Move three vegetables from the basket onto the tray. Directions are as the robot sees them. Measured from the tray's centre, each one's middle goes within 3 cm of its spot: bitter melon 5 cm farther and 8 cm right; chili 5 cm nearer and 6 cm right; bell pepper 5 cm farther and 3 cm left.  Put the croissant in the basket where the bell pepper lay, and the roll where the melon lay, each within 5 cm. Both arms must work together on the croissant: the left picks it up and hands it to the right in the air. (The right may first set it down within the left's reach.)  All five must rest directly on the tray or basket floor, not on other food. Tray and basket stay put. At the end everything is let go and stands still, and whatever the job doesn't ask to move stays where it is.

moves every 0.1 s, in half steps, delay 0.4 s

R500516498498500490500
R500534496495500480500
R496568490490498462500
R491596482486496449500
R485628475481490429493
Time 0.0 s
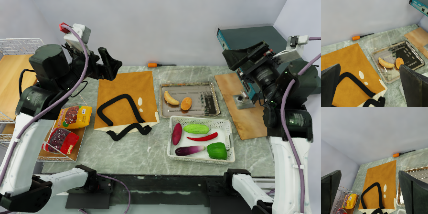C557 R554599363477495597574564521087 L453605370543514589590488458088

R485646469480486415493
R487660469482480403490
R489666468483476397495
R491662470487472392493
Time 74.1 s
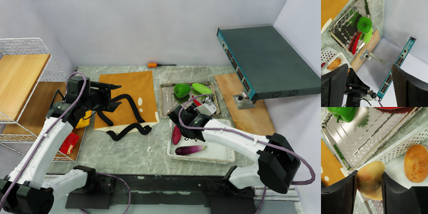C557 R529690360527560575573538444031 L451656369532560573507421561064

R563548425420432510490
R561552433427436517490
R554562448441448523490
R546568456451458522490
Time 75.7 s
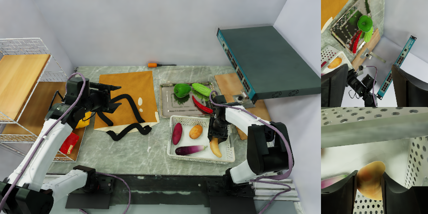C557 R560716340505600508597497476031 L451656368533559573507421561064

R495510486496496504490
R496506492
R496502498
hold
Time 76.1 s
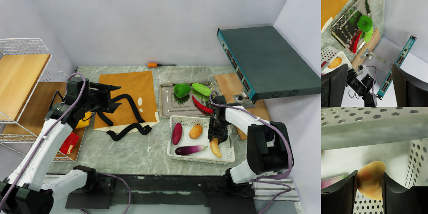C557 R560717339504600507597497476031 L451656368533559573507421561064

hold
hold
hold
R502500498500500500525
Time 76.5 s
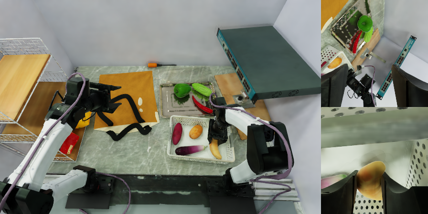C557 R560718338502600506597499478031 L451656368533559573507421561064

R502500498500500500525
R500500498500500500523
hold
hold
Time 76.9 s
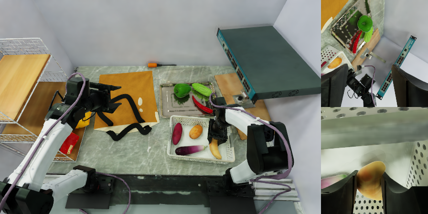C557 R560718338502600506598499478031 L451656368533559573507421561064

hold
hold
R502494496498500500500
R502490492496500498500
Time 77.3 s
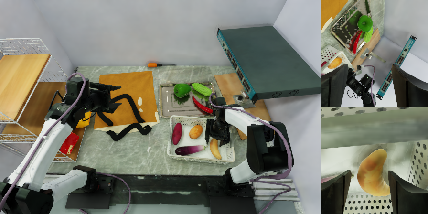C557 R560718338502600506598499478055 L451656368533559573507421561064

R501480488494500498500
R503468484492500498500
R501448484492500498500
R499428488494498500500
R495404488500492502500
R493390482502486506500
R487378471506476508500
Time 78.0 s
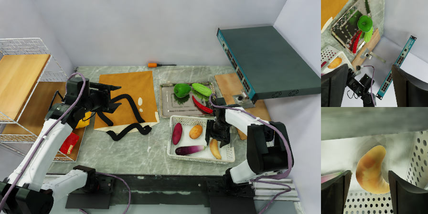C557 R560718336503600503598498478055 L451656368533559573507421561064

R480372461509466512500
R476378459513462511500
R476388461515462511500
R481414473514470509500
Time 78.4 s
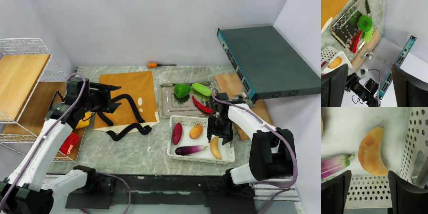C557 R560708336502600503598499480055 L451656368533559573507421561064

R483436483512478505500
R490460490508488504500
R492472494504492502500
R494478498504496502500
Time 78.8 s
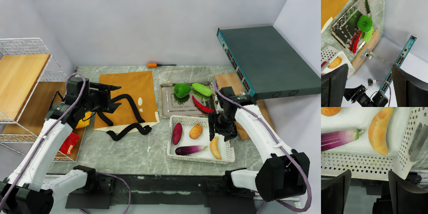C557 R557691332496599511600505495055 L451656368533559573507421561064

R496478500504496502500
R494478502506496502500
R494478502506496502500
R494480502506498502500
